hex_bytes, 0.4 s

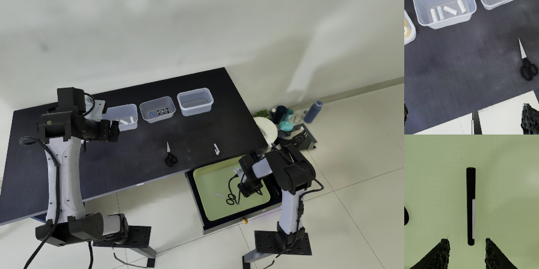R 242 1073 368, 1 100 0, 88 0 48, 32. L -320 644 428, 1 86 51, 100 1 -5, 94. Camera 960, 2 84 55, 100 -2 0

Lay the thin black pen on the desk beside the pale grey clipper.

7FD8068027FE807801ACE800800800800800800000
